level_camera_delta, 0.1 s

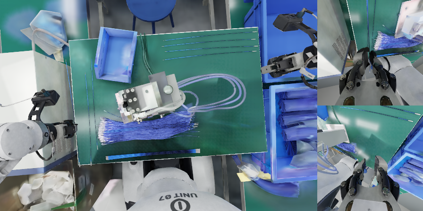R 325 569 110, -43 90 -8, 86 43 25, 26. L -285 638 -74, 19 98 1, 97 -19 13, 1. Camera 750, 0 100 0, 100 0 0

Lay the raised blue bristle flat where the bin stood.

R485473520496514505501 L503452523502501488499
